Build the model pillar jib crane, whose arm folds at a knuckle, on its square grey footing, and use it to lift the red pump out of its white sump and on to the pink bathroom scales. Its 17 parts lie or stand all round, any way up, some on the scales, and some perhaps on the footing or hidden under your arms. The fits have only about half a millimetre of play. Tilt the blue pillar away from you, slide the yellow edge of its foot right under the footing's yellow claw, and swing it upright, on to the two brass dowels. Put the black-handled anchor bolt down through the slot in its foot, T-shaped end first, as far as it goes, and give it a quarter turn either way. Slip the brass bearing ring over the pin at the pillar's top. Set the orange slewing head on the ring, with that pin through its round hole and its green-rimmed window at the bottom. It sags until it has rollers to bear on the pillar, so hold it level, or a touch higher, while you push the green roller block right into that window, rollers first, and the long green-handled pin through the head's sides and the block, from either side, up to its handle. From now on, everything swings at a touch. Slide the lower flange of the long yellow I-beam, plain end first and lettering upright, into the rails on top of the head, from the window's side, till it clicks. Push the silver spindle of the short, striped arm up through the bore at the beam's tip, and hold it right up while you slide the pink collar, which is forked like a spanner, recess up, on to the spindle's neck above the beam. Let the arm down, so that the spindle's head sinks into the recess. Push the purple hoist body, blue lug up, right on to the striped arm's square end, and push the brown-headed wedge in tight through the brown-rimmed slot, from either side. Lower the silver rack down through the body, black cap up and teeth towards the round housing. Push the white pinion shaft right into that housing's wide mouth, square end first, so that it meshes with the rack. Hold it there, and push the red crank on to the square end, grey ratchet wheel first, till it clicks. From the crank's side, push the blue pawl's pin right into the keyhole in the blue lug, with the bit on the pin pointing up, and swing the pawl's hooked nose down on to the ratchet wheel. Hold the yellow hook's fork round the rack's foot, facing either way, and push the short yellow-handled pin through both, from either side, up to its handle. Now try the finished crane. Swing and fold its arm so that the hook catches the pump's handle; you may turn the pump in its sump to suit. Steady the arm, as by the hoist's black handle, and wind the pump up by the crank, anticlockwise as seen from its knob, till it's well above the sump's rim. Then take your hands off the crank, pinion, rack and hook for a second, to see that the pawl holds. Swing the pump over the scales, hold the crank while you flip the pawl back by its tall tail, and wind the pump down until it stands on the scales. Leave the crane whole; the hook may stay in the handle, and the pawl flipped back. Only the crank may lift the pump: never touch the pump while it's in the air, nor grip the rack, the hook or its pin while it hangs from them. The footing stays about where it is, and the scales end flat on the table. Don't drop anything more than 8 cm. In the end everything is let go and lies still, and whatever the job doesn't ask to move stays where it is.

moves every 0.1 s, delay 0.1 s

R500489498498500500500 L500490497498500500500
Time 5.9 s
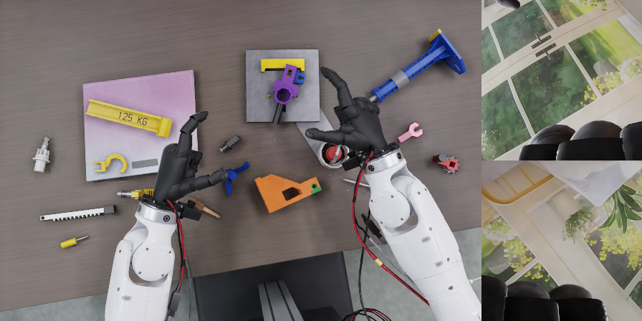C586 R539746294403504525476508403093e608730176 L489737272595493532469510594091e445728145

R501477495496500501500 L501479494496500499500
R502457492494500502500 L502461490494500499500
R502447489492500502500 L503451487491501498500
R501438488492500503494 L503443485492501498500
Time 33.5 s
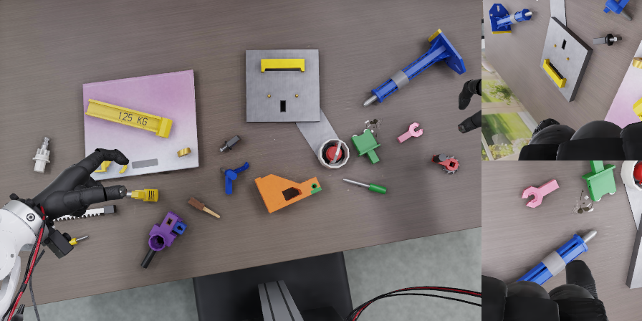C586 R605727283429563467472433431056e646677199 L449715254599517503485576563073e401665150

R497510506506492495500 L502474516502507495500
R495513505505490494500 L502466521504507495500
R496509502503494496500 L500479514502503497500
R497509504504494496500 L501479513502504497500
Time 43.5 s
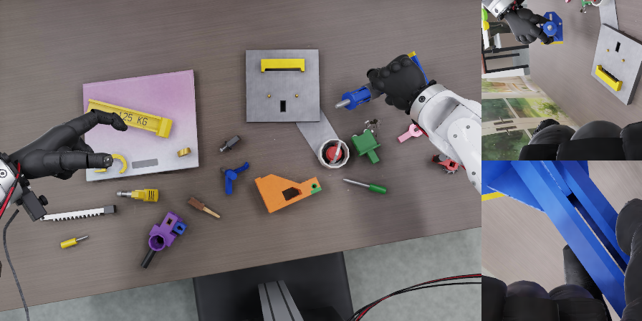C586 R578764308477597494533502405029e633697209 L451695265599507487504574567073e402672165

R471496490492506516490
R472497492492507515490
R471498493492507515490
R470498494492506516490
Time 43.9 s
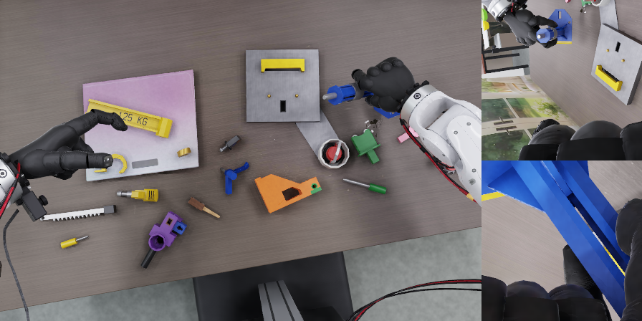C586 R565762305451586487521497402029e630701209 L451695265599507487504574567073e402672165

R471500495492507516490e488517498
R472500497492507515490e486518498
R470501498492507516490
R470501500492507516490
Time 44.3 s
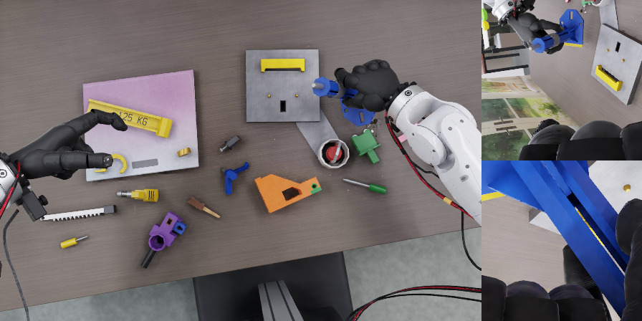C586 R554761304434573484514491401029e626706209 L451695265599507487504574567073e402672165

R470502501492507516490
R470503502492507516490
R469503503492507516490
R469504504492507516490
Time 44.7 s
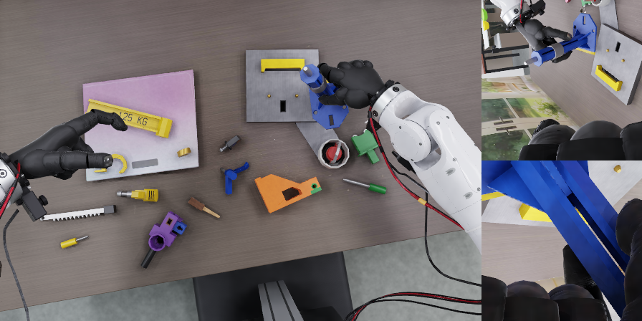C586 R542761306417554485506482402029e619712210 L451695265599507487504574567073e402672165

R469504506492507516490
R471505507493507514490
R481504504495504509490
R486505506497502507490
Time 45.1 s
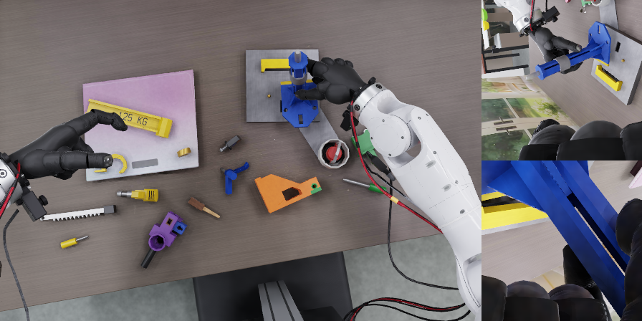C586 R531762308407534489501473404029e610717211 L451695265599507487504574567073e402672165

R489506509498502506490
R489506509497502505490
R491504508498502504490
R494502505499501503490
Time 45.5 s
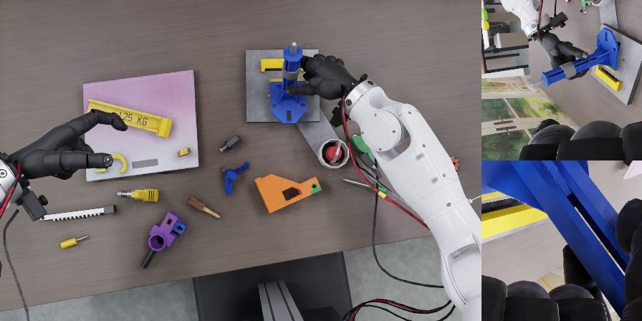C586 R527765311404526491501470405029e604718213 L451695265599507487504574567073e402672165

R496502504
R499503505
R499504506
R498505505
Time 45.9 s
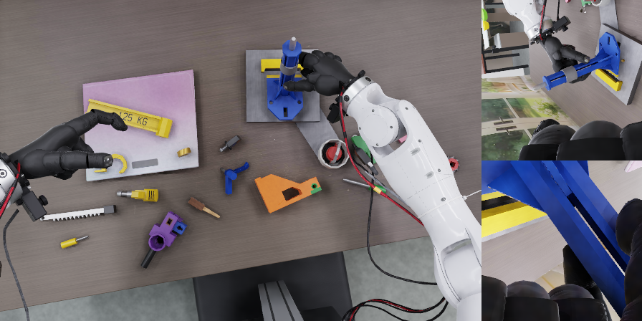C586 R526766314403524492500469405029e601718215 L451695265599507487504574567073e402672165

R498505504
R498503501
hold
R498500499
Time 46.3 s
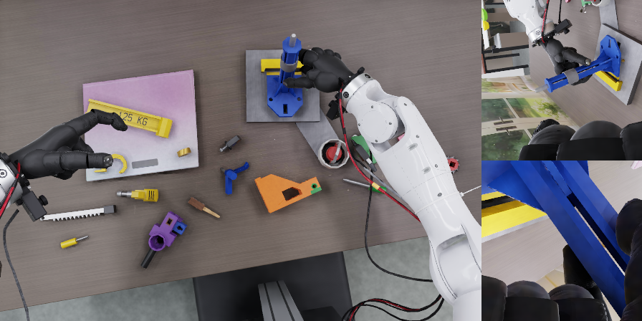C586 R526767315403524492500469405029e599717216 L451695265599507487504574567073e402672165

R498500499
R498501499
R499501499
hold
hold
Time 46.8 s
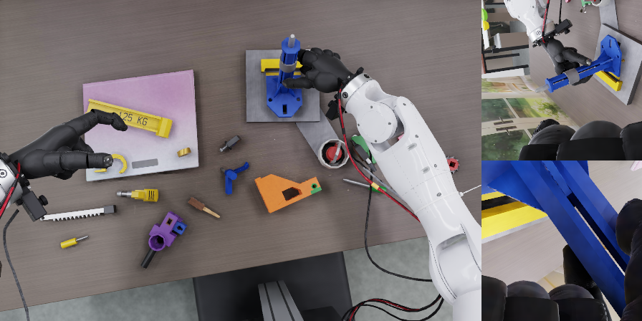C586 R525767315403524491501469405029e599717217 L451695265599507487504574567073e402672165

hold
R499499501
R499498502
R499499502
R499502502
R500503502
R500503503
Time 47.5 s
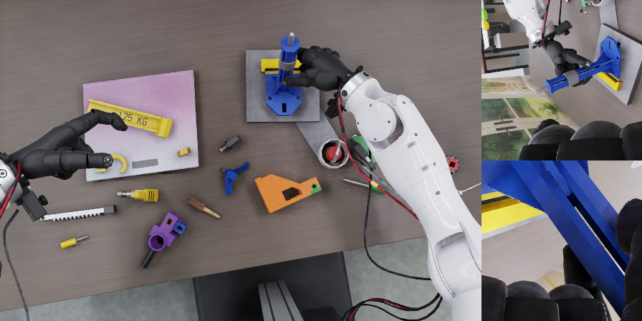C586 R525767316403524491501469405029e598717217 L451695265599507487504574567073e402672165

R500502504
R500501504
R500501504
R500501504
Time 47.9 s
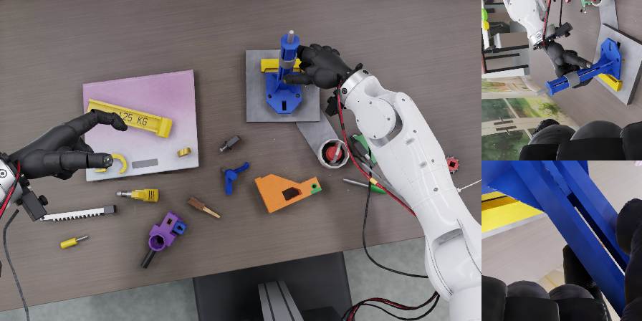C586 R525768318403524491501469405029e596716219 L451695265599507487504574567074e402672165

R500502504
R500501504
R500501501503500500490
R500501497507500500490
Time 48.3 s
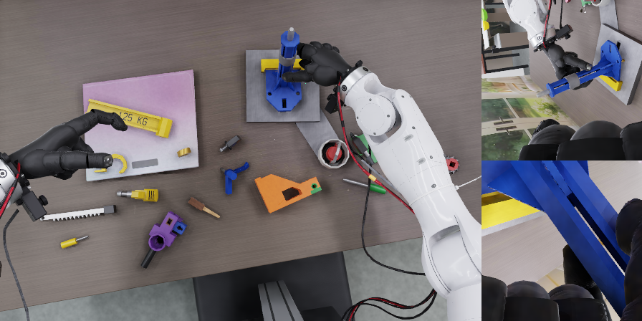C586 R525768319403525491501470405029e595716219 L451695265599507487504574567074e402672165

R500502494508501500490
R500502493508501500490
R500503494507500500490
R501503494507499501490
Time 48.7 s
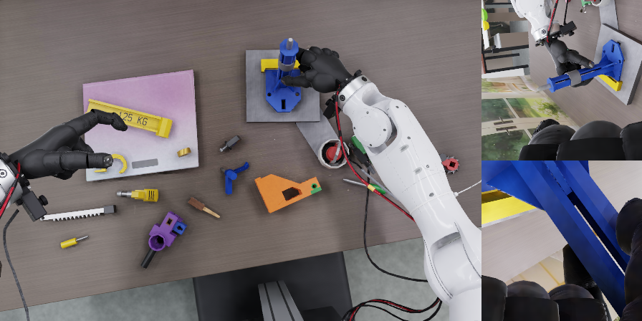C586 R525769317403526495500481402028e597718217 L451695265599507487504574567074e402672165

R501503494507500500490
R500503494507500500490
R500503496504500500490
R500502498
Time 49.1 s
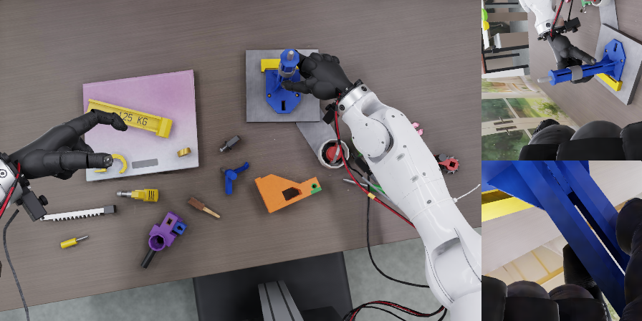C586 R525769315403526497500491400028e598719214 L451695265599507487504574567074e402672165

hold
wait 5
R500501499499500500514
R500501499499500500507
hold
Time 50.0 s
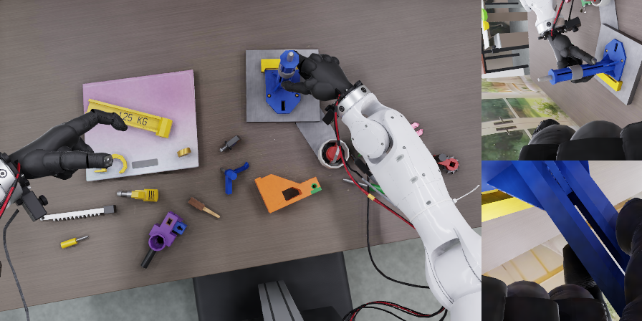C586 R525769315403526497500491400030e598719214 L451695265599507487504574567074e402672165

hold
hold
hold
R500499501500500500512
R500498501501500500512
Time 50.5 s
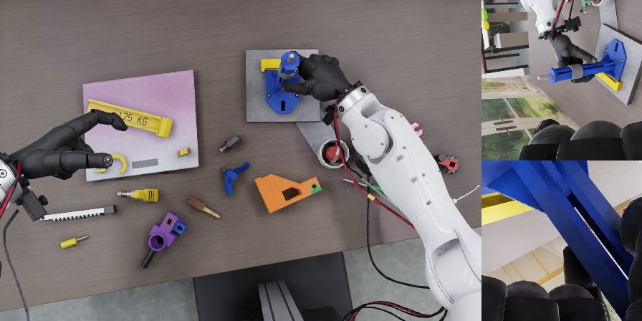C586 R525770315403526497500491400034e598719214 L451695265599507487504574567074e402672165

R500498501501500500506
hold
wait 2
R511496501
R521493502
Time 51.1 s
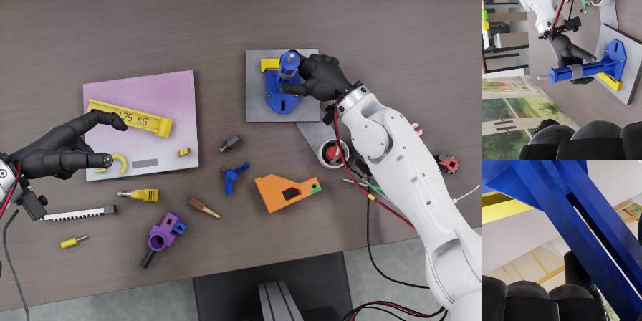C586 R525769315403526497501491400042e599719214 L451695265599507487504574567074e402672165

R531489501500500499500
R533485500501498498500
R533483500501497498500
R538476496502494496500
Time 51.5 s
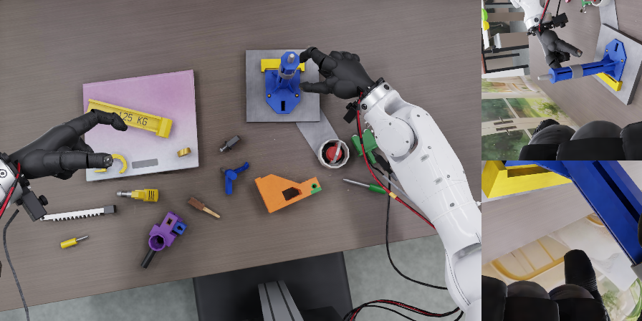C586 R537764315404527495503492400042e607717212 L451695265599507487504574567074e402672165

R543469492504491494500
R538470488506488492500
R529475483506486490500
R507488478506485490506
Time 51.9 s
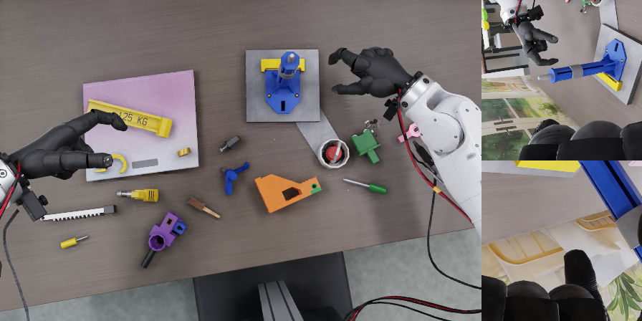C586 R551753310409537483517497402042e619711210 L451695265599507487504574567074e402672165

R490500476506485490506
R475511476504487492500
R471513482503491495500
R468514483503492496500
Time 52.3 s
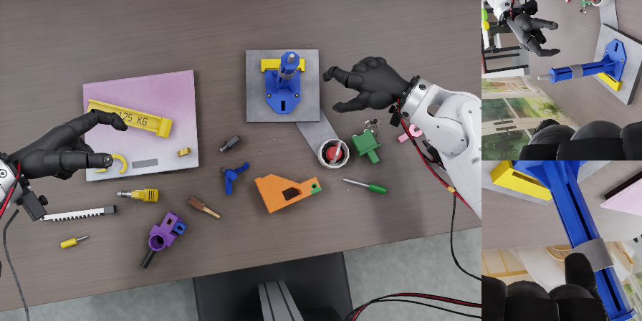C586 R547754302419550470535501406047e623708210 L451695265599507487504574567074e402672165

R479509489502495498500
R479509490501496498500
R475513489502495497500
R467516486502494497500
